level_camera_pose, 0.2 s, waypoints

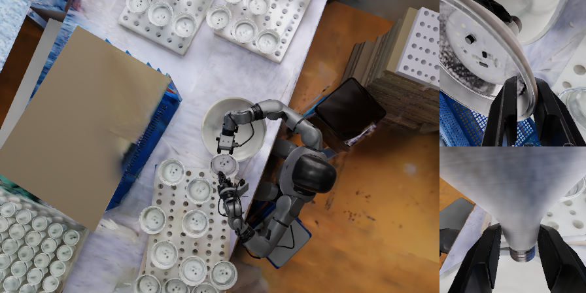R 12 1287 60, -14 44 -89, -99 2 17, 32. L -2 1260 -11, -27 61 74, 2 77 -63, 12. Camera 1504, 0 100 8, 100 0 0
R503822265486544411401502517032 L499815247473561574502577437012

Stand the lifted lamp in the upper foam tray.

R503822265486544411401502517049 L499815247473562574502577436000
